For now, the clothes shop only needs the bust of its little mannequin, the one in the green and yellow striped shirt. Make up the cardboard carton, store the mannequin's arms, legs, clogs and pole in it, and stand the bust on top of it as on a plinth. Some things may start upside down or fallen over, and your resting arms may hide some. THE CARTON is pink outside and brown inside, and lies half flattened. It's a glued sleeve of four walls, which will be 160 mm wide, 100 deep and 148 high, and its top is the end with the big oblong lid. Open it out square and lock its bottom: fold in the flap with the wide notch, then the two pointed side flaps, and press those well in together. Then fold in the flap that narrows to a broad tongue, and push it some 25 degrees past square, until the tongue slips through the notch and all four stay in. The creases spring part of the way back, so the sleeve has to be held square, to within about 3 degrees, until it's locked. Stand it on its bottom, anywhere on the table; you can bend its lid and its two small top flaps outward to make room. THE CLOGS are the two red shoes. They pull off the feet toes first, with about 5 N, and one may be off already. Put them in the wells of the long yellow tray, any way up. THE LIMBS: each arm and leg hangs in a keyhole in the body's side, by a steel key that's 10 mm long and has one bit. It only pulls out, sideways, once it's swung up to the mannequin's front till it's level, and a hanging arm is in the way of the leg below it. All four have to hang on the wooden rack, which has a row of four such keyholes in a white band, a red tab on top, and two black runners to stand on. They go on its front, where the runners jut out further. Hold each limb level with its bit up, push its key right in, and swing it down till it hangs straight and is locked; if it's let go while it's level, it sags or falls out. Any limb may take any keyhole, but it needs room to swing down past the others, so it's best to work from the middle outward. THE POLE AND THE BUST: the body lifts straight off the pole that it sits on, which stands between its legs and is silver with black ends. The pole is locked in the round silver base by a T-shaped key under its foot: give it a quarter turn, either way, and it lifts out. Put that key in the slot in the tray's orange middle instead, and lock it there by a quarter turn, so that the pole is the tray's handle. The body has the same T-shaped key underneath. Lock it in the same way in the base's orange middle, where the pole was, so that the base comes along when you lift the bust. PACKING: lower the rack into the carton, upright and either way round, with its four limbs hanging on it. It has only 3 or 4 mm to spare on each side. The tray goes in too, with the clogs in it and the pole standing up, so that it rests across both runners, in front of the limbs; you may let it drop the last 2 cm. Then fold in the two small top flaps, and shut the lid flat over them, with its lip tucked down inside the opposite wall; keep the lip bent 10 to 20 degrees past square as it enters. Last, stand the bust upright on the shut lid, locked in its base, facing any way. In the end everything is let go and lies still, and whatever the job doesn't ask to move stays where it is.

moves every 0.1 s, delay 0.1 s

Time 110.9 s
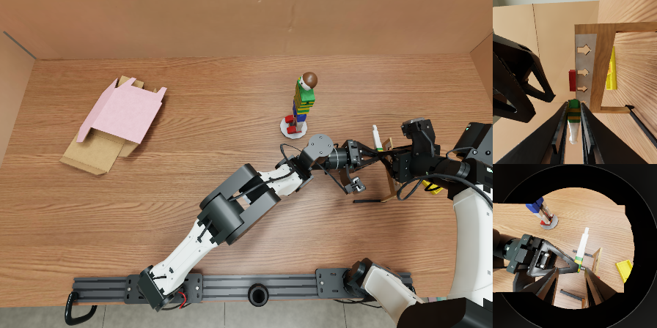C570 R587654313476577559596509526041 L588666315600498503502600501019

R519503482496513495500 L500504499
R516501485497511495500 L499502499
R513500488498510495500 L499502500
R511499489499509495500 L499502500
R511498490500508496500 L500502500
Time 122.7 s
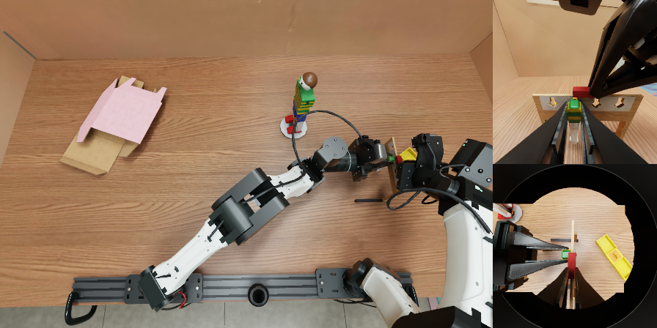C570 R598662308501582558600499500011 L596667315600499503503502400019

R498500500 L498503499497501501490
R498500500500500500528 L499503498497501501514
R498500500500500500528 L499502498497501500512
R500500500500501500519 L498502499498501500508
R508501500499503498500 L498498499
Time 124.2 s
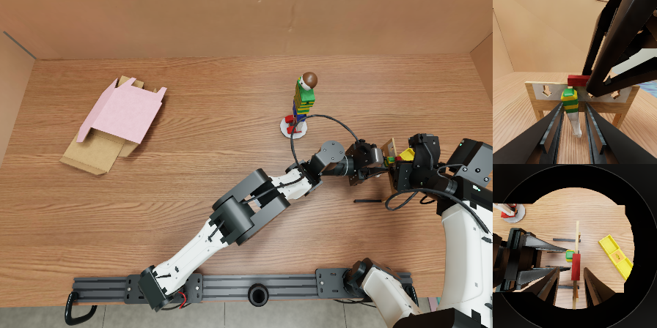C570 R596662308499582557600500501038 L594671312600501500500497400031

R502474500505499498500 L478470506503499496500
R500471500506497499500 L475476506503498497500
R498469497506497499500 L475481511502489498511
R497469495506497499500 L475483518501481498511
R496466494507496498500 L477483521501475498505
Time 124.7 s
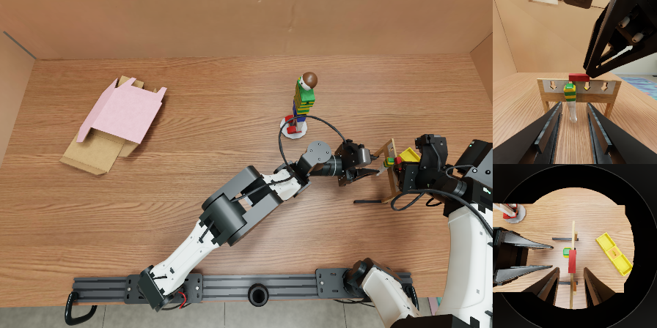C570 R597658305500582557600501500038 L585669312600500505505498400041

R495465494507496498500 L478482522501472497500
R481470504509495499529 L478482523501472497500
R469475515512494501529 L479483523500472498500
R469480516511495502513 L484483518500478498500
R467484516510496504500 L485482517501479497500
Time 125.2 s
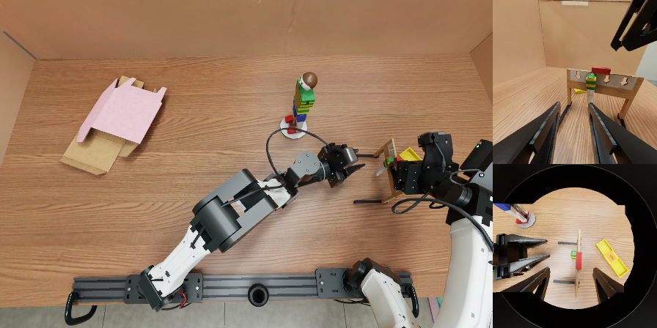C570 R592649307499576565600498505066 L576671318594502534534497406041

R465485518509497504500 L484482516501479497500
R464484518510497504500 L483483515501479498500
R465486519509498504500 L483482515501479498500
R465489520508498505500 L482481516501479497500
R466492520507498505500 L481481515502479497500
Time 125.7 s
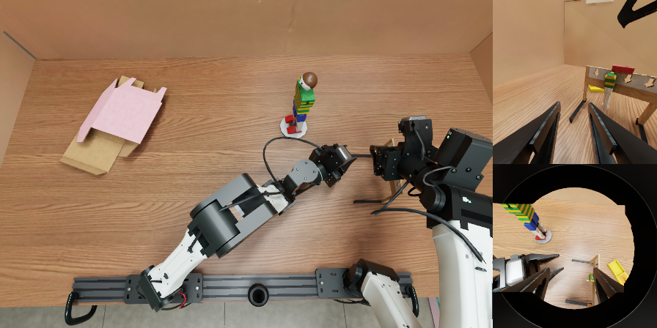C570 R578643316491566575599499512066 L570671323584503554554497416041

R467493521506499505500 L481483515501479497500
R467494521506499504500 L480484514501479498500
R468494521507499504500 L480483514501479497500
R469490521507499503500 L480484513501479498500
R470488522507498503500 L481486513500480499500
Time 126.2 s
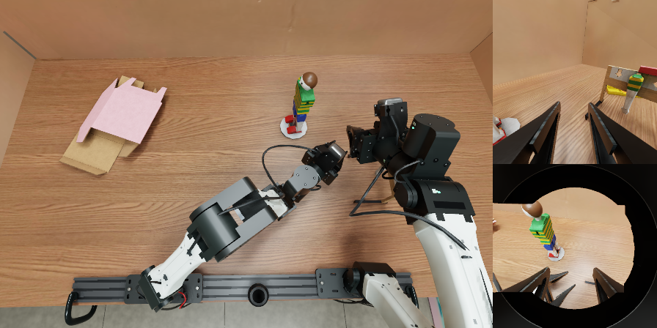C570 R564638327485554583598501518066 L564672327570504572572497430041

R470484523509498503500 L480488512500480499500
R477482519508499503500 L484487510500484499500
R476481519508499503500 L485489511501483499500
R472478523510498502500 L487489513501482499500
R467474527512497503500 L487490515501481498500
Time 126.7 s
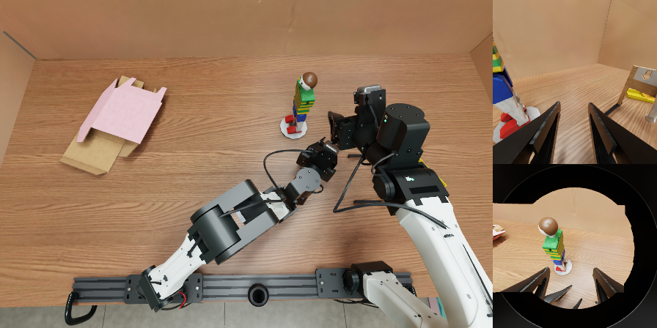C570 R554636336480545587598501522066 L558673331555506583584498445041

R476478519509499502500 L492488512501485497500
R476487518506499502500 L489493512501484498500
R471492521507498502500 L486501512500482500500
R468496523507497502500 L485503512499481501500
R478496514504498501500 L480506513498477501500
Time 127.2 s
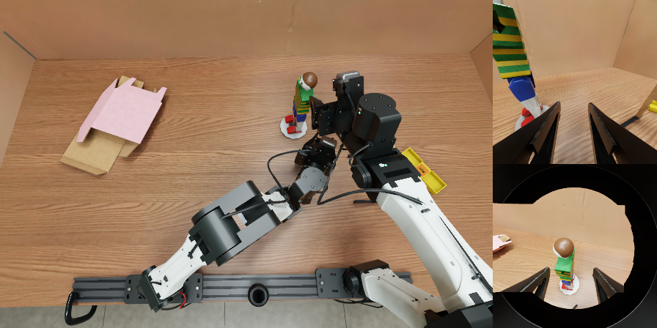C570 R543635345476536590597500526066 L553671335538505592592497462041

R489492506 L476505514499475501500
R494486503503500501500 L475502515500474500500
R494484503503500501500 L476502513500477500500
R494484503503499501500 L479502511500480500500
R493485503503499502500 L482501509500483500500
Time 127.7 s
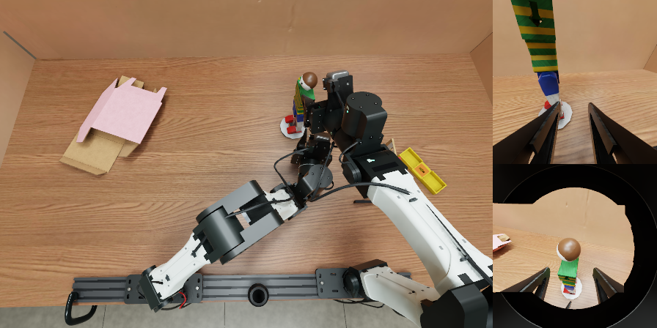C570 R541635346476536590597499526066 L546673340514507599599498486041

R495490501 L488501507500487500500
R496496500 L489501507500488500500
R498497500 L489502507500487500500
R499498500 L488503507500487500500
L487503506500486500500
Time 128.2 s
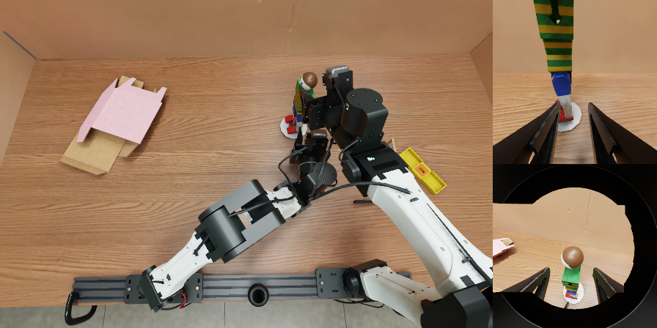C570 R540633346475534591596500526066 L542673342502508600600498499041

L487503506500486501500
L490501505500489500500
L493501503500492500500
L495500503500495500500
L497500503501496500500
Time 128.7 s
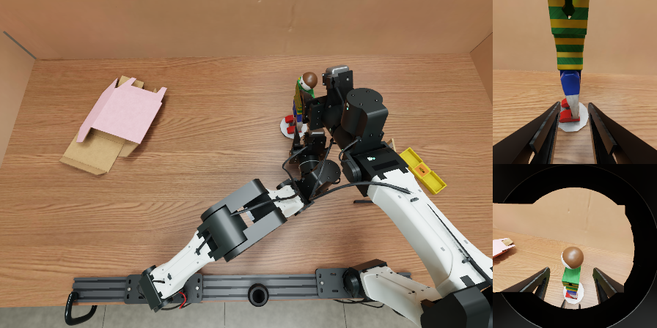C570 R540633346475534591596500526066 L540674343493508599600499507041

L498499502501496500500
L498500502501496500500
L498500502500497501500
L498501501
hold
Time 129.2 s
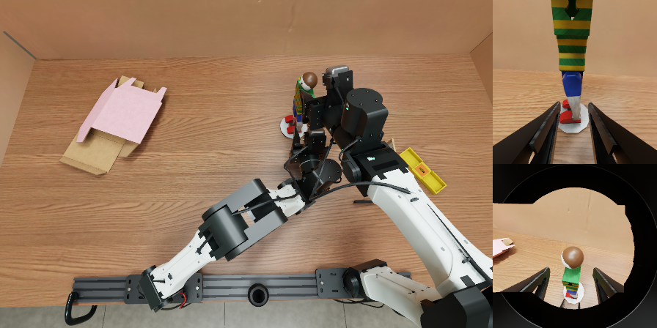C570 R540633346475534591596500526066 L539674343490508599599499510041

hold
hold
hold
R498503508 L502503506500502501500
R497505514 L503505511500503502500
R496507517500500499500 L503506513499504503500
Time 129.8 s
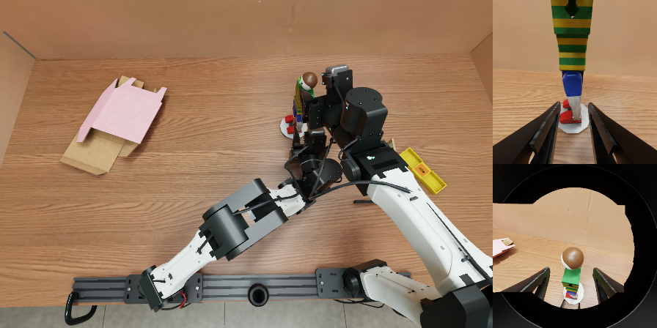C570 R539634348475535590596500526066 L540675344490508599599499510041

R497504512 L501503512499503503500
R498501510 L499498512
R498499510 L498497511500501501500
R498501510 L497498510
R498502510 L496499510500500501500
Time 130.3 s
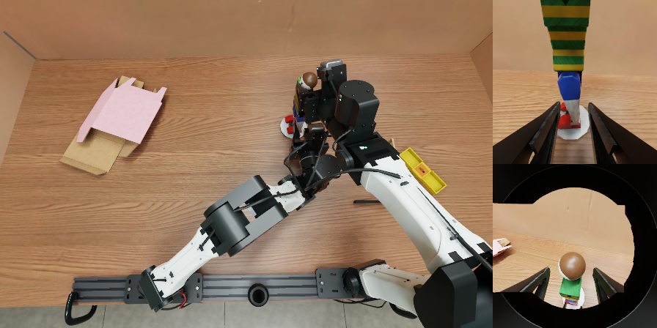C570 R538635352475536590596500526066 L540675347490508599600499510041

R498502510 L496499510
R498501510 L496499510500500501500
R498500508 L497499509
R499500505 L498500507
R500499503 L498500505
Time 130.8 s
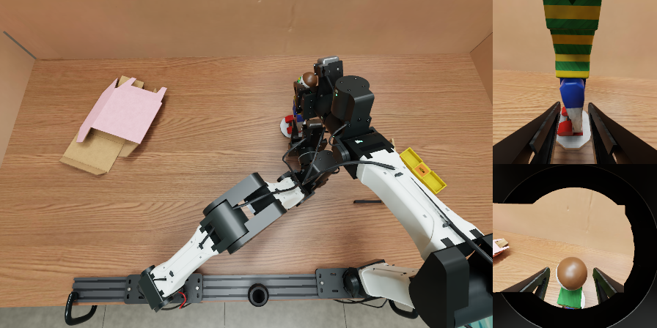C570 R537637355475536590596500526066 L539674349489507599599498512041

R500499502 L499500504
R500499502 L499500504
R500499502 L499500504
L500500502
hold
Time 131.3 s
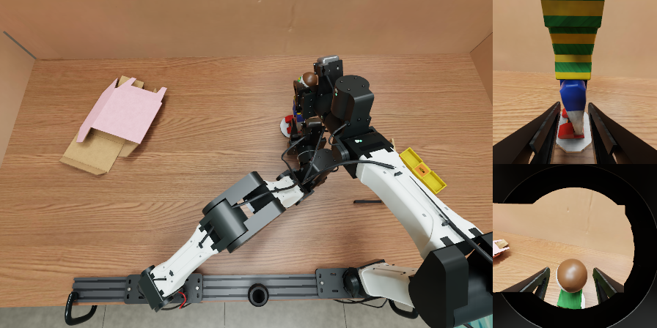C570 R537636356475535590596500526066 L538674350489508599599500511041

hold
R500500501501500500469 L500500500501500500476
R500500501501500500469 L500500500501500500476
R501502500500500499486 L500500500500499499489
R501502499499500500493 L500500500500499499493
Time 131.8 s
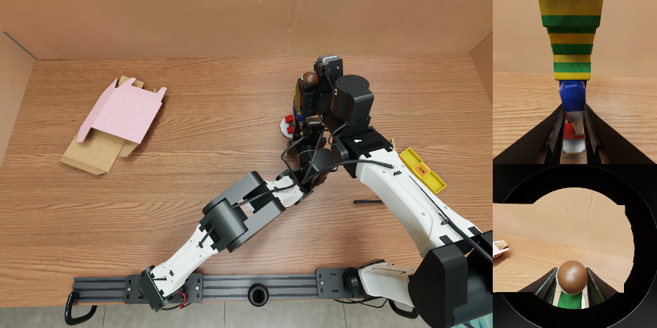C570 R537636356475534591596500526043 L538674350490507599599500510025

R500502499499500500493 L500500500500499499493
R500502499499500500493 L499500500500500499493
R500502499
hold
hold
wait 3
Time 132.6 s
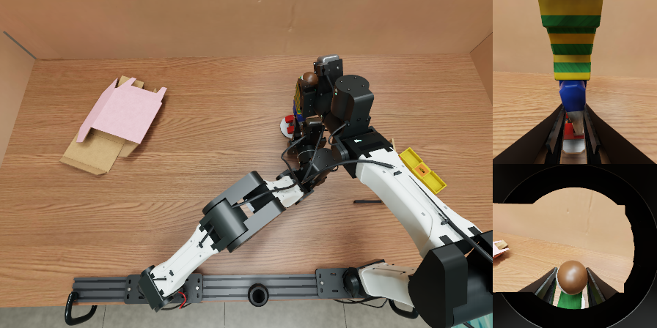C570 R537636356475534591596500526043 L538674350490507599599500510025

L492497497500498507490
L485494494499496515490
L483490494499496521490
L483485495498496525490
R502501500 L483485495498495527490
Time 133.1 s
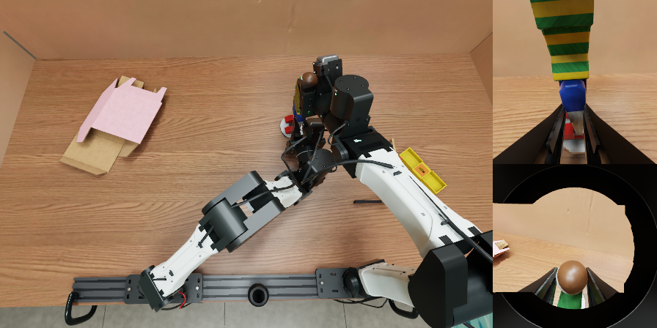C570 R537636356475534591596500527043 L537674350490507599599513509025

R502501500 L484485495498495528490
R502501500 L484485495498495528490
L484484495498495528490
L484484495498495528490
L484484495497494528490
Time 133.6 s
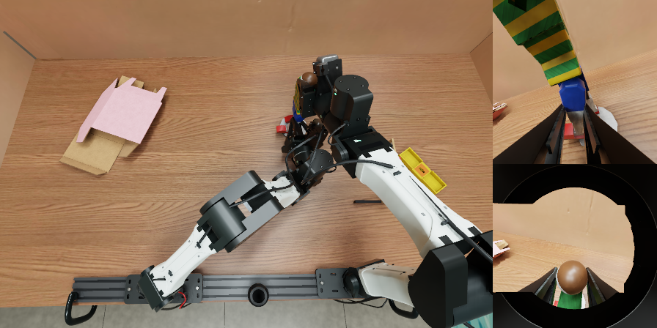C570 R537636356475534591596500527043 L535674350488506599589544509025

L484483494497494529490
L484482494497495530490
L485482494497495530490
L485482494497495530490
L486482495497495531490
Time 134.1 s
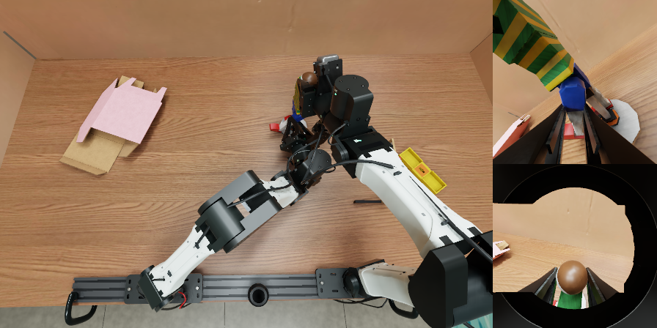C570 R537636356475534591596501526043 L533672349485505599572570507025

L486482495497495531490
L486481495497495531490
L487481494497495531490
L487481494497495531490
L488480494496495531490
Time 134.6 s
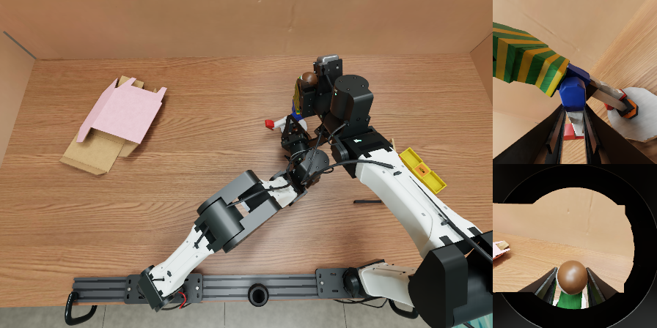C570 R537636356475534591596501527043 L531671349483502599546589506025

L489480494496495532490
L489480494496496531490
L492484496497496526490
L495488497497497522490
L496490497498498517490
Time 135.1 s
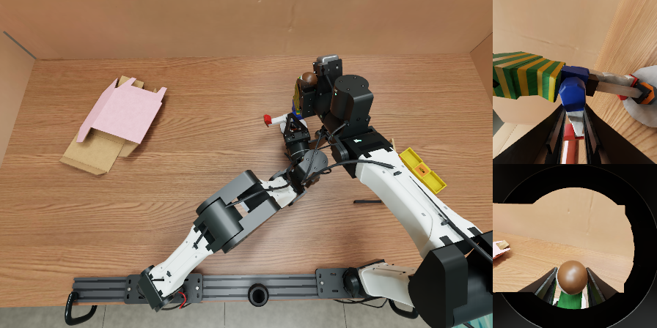C570 R537636356475534591596501527043 L531669349482501598516599502025

L498492498498498516490
L500495500498499515490
L501497500498499514490
L501497500499499510490
L501498500499499507490
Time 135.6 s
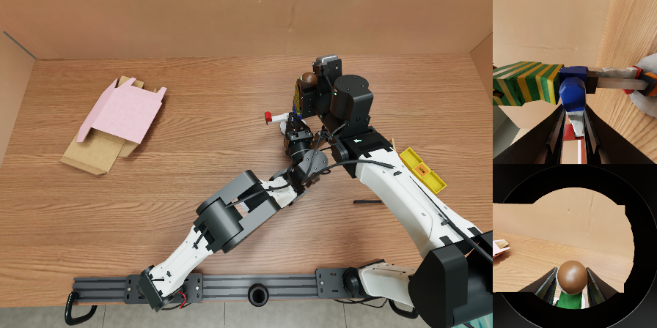C570 R537636356475534590596500527043 L531668349482500598502600501025

L500498500499499505490
L501498500499499504490
L501499500500499503490
hold
hold
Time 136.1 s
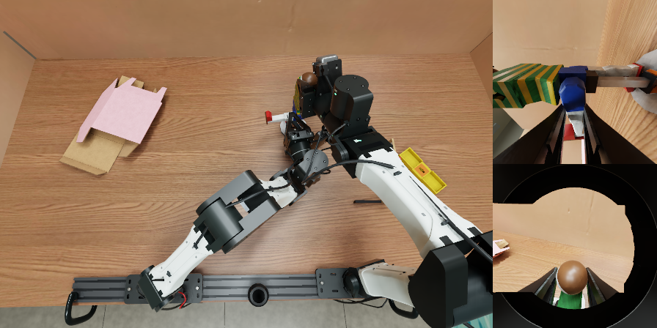C570 R537636356475534590596500527043 L531667349481500598499600500025

L499497493
L497495488500499500490
L497494486
L496493486
L496491485
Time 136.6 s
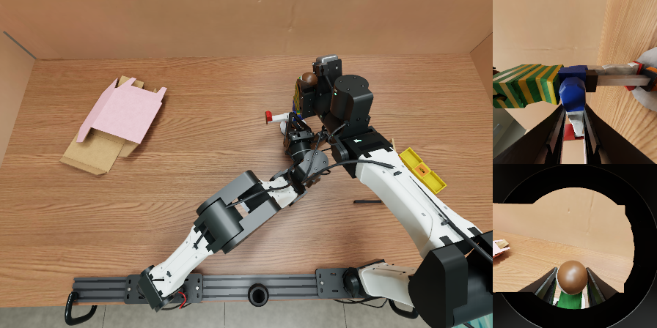C570 R537636356475534590596500527043 L531667349481500598497600500025

L496491484
L496491484
L497494488
L498495492
L501495495
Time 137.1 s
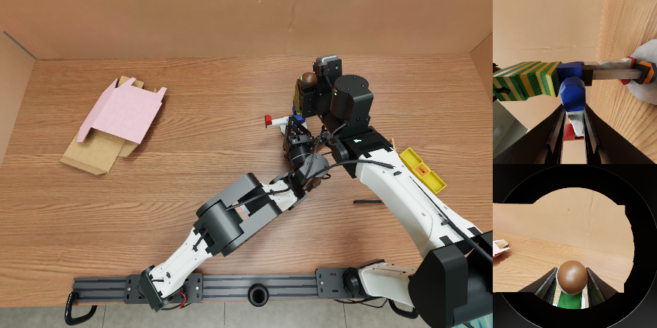C570 R537636356475534590596500527043 L530668346480500598496600499025

L504497497501502498490
L504497497501502498490
L504497497501502498490
L503497497
L503497497
L503497497
L504497497501501498490
L503498497
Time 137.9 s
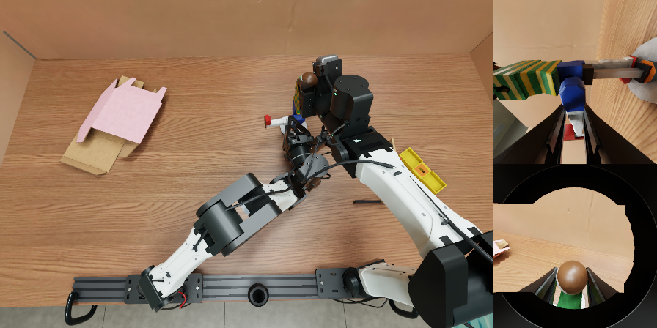C570 R537636356475534590596500527043 L530668346480500598496600499025

L503498497
L503498497
L503498497
L502499498
hold
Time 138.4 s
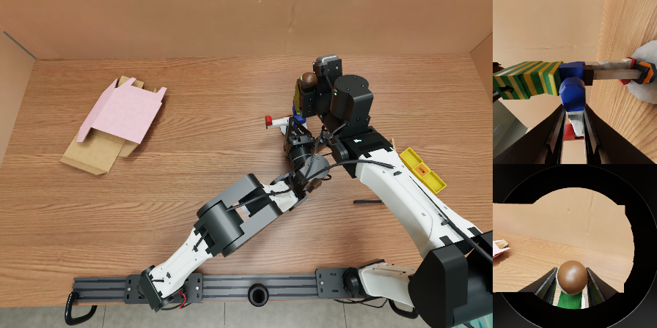C570 R537636356475534590596500527043 L531668346480500598496600499025

hold
hold
R500501500500500500528 L500493496501500498490
R500501500500500500528 L501488492502500497490
R499497501501500500516 L502488485501501497490
R499493502 L503489480
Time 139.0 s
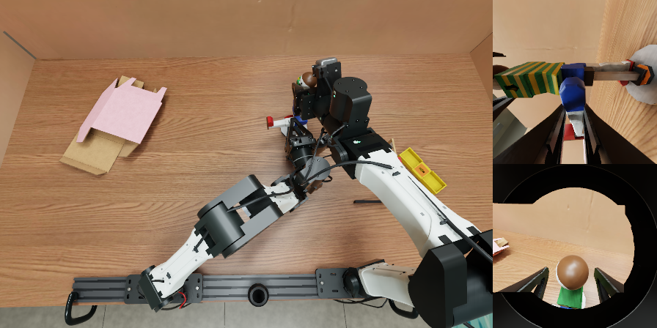C570 R537638355475536590596500527070 L532668344482500598498600500025

R502497494501500499500 L509485480502508499490
R504502486499500499500 L515482482502515499490
R506500481 L518482484502521502490
R506489480 L522481485502524503490
R506478477504499500500 L524480484502526503490
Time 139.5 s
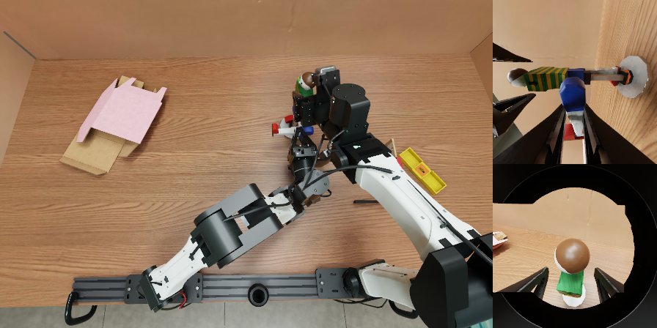C570 R538642351475540588596500527070 L536666336498499600499600501025

R507477473503499500500 L526481483502527503490
R513475472499497499500 L525480484503527503490
R517471474495495498500 L524480485503527503490
R520474475492494496500 L523482485503526504490
R518471477492492496500 L521482486503526504490
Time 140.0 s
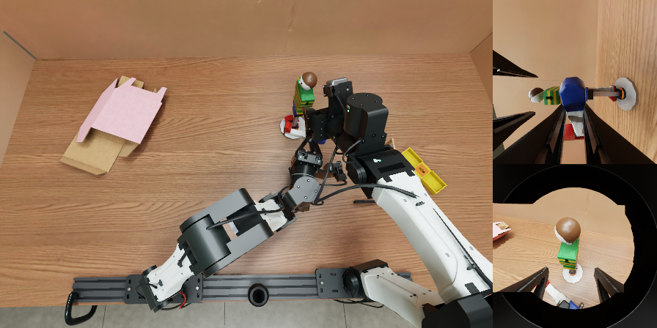C570 R545642339477555580596502526070 L545662330530499595497600502025

R516475477491491496500 L521484485503526504490
R516480477490491495500 L520486485503526505490
R516485478489491495472 L519485486503526505490
R517488480488490495472 L518485486503526505490
R518489483489491493487 L519480485504527503490
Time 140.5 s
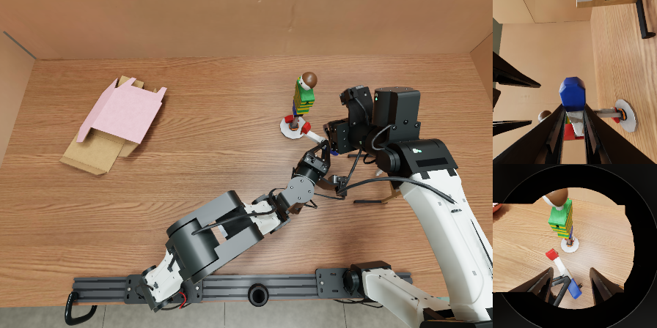C570 R555643325478578559595504530043 L553660323559500581494600504025

R518491486489491492500 L520476485505527502490
R510489494496492494500 L519474486505525501490
R504486503503494497500 L518472488506523500490
R500487505505495499500 L516470491506519499490
R500487505504497500500 L512474493506515499490
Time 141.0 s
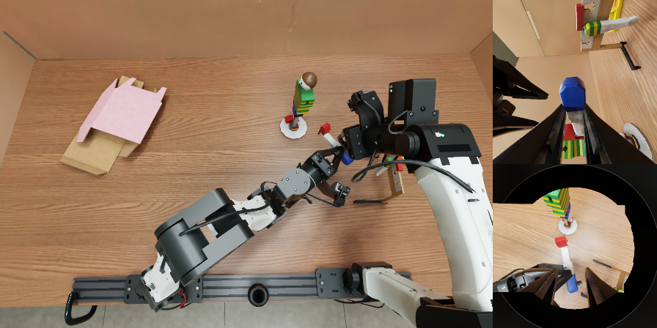C570 R559644321480586547594502535043 L561657317580502560494600506025

R500487505504497500500 L507480494505512499490
R499488505504497500500 L504486496504509500490
R499491503503498500500 L502488498504507501490
R499495501 L501490499504506501490
R499496501 L501490500504506501490
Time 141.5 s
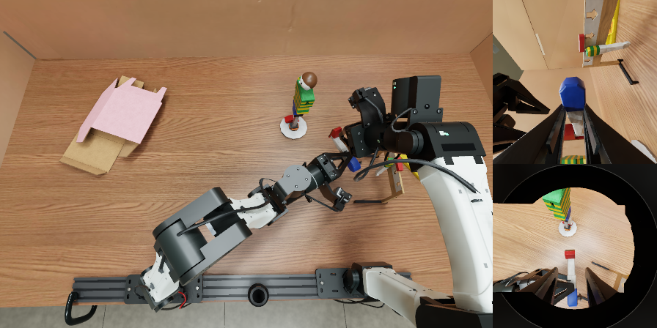C570 R559641322480585549593501537043 L564656313587502549493600507025

R500498500 L500491501503505501490
L499491503503504500490
L498489504504502500490
L498488506504501499490
L497488507504500499490
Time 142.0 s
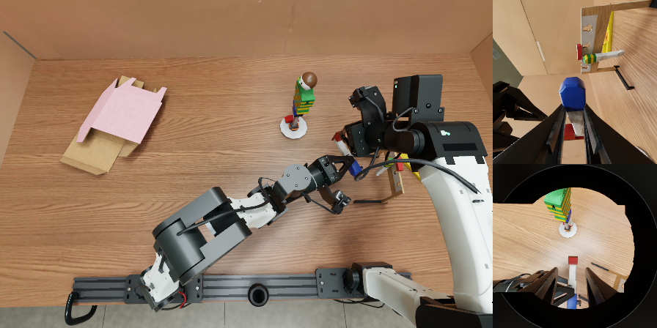C570 R559641322479584549593501538043 L565657311590503544493599507025

L497489508504499499490
L497489508504499499490
L497489507503499499490
L499490504
L500491502
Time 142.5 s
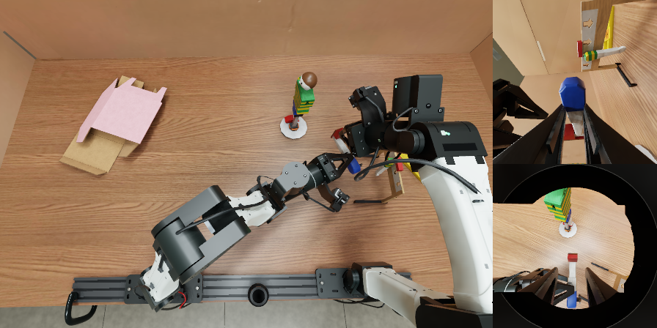C570 R559641322479584549593501538043 L564656313589503545492599509025

L500493500
L500496500
hold
hold
hold
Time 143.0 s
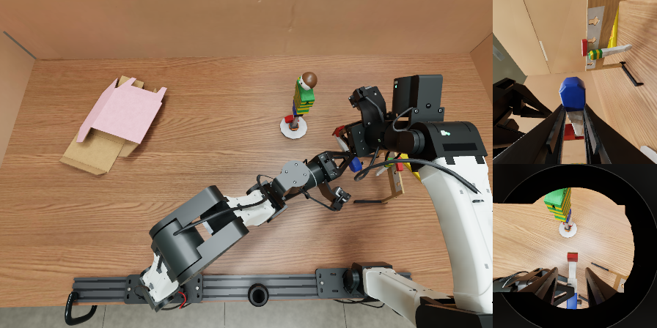C570 R559641322479584549593501538043 L564654313589501545493599510025

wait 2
R497511501499500500500
R495520502498499500500
R495524502497499500500
R496526501496500500500
R495525504496501500500
R496521503496501500500
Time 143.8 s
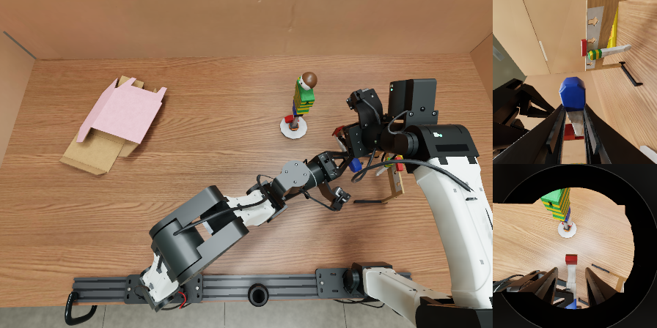C570 R559645323479584550593501537043 L564654313589501545493599510025

R495522503496501499500
R496521503497500499500
R496523503496500499500
R497521501496500499500
R497514504498499499500
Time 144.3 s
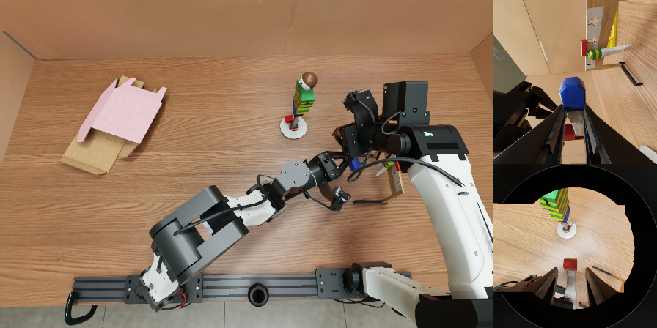C570 R559648325479584550593501537043 L564654313589501545493599510025

R496507508500499500500
R496507507
R496507505
R497506504
R496506504
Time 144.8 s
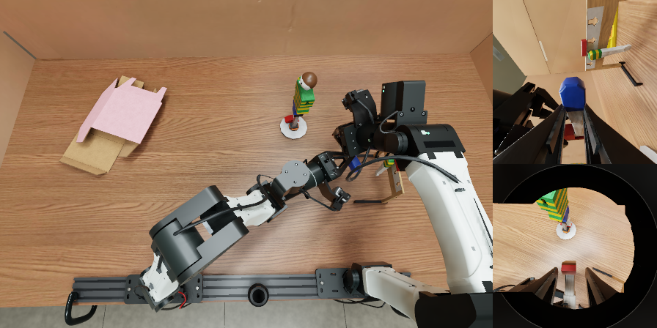C570 R559649326479584550593501537043 L564654313589501545493599510025

R496506503
R497505502
R497503500
R498503500
R499502500
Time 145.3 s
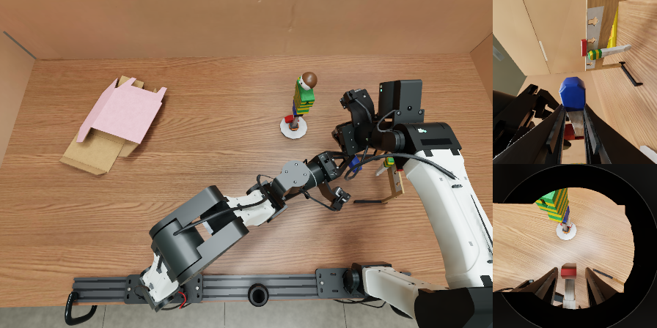C570 R558650327479584550593501538043 L564654313589501545493599510025

hold
R500502499
hold
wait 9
R500500500500500500469
R500500500500500500469
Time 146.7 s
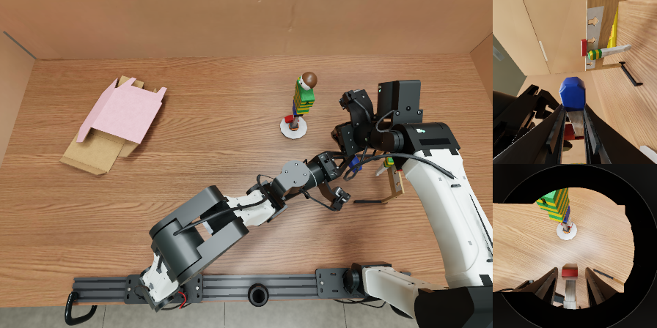C570 R558650327479584549593501538027 L564654313589501545493599510025

R500500500500500500485
R501500500500500499494
R502500500500500499494
R501500500500500499494
R501500500500500499504
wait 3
R500494502502500500500 L499509500498500502490
R500489503503500500500 L497517499496500505490
R500484505505500501500 L496525499494499507490
R500478506507500501500 L495530499492499508490
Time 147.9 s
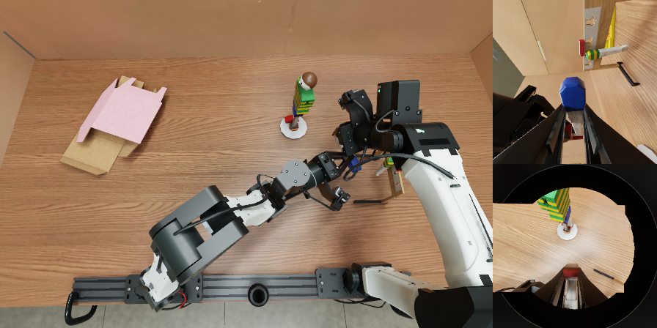C570 R558650327478584549592501538018 L564656313589504545491599509025

R499474508508499501500 L494535499491499508490
R500471509509500501500 L494534498492499507490
R500471508509500501500 L494533498493499507490
R500475506507500501500 L494532498494499507490
R500475506507500501500 L494532497494499507490
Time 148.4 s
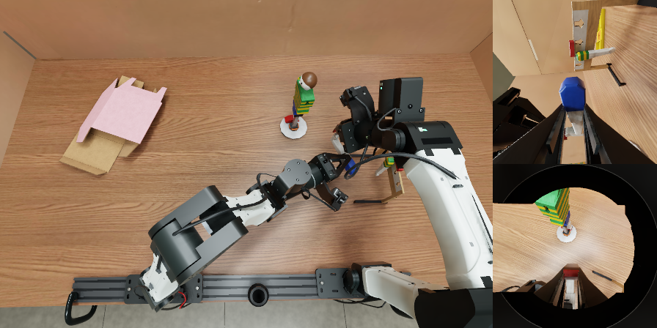C570 R558648328479583552592500538018 L564660313589511545486599502025

R500475506508500501500 L494533497494499507490
R500476505507499501500 L494535497494499507490
R500476504507499501500 L494536497494500507490
R500474505508499501500 L493538497493500508490
R500475504507499501500 L493539497493500508490
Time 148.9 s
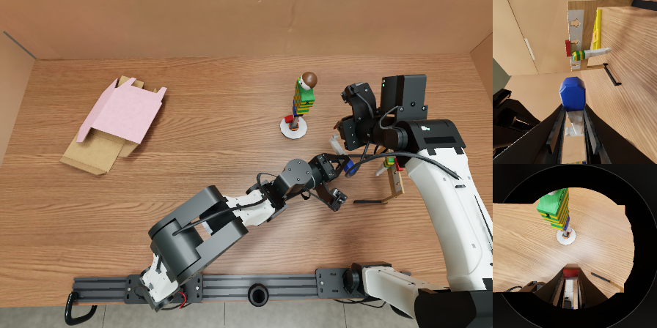C570 R558646329478582553592499538018 L563662313588514545484599500025

R500477504507499501500 L494536497494499507490
R500478503507499501500 L495534496495500506490
R500480502506499501500 L495534496495500507490
R500480502506499501500 L495533496495500506490
R500480502506499501500 L495532496495500506490
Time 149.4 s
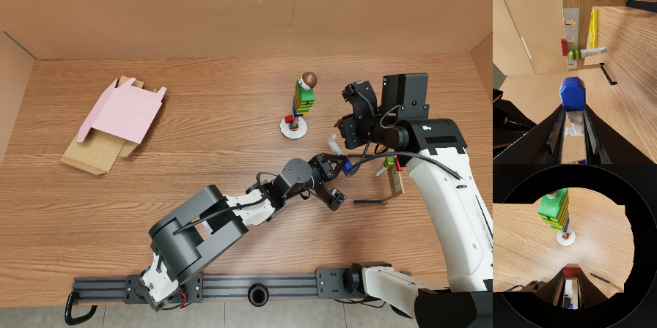C570 R558644329478581555592499538018 L563664313588516545483599498025

R499482501505499501500 L495531496496500506490
R499488501503499501500 L495525496497500505490
R499496500 L497514498498500503490
L499504499
R499502499
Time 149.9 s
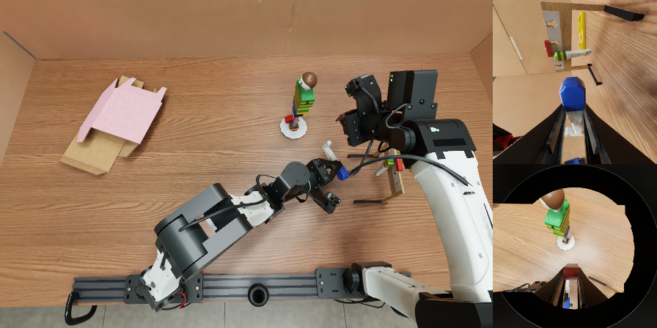C570 R557639330477578558592497539018 L562671312587522544478597495025

R499502499
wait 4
R516501500497502496500
R531500501493503492500
R535499505494503491500
R540502508494503489500
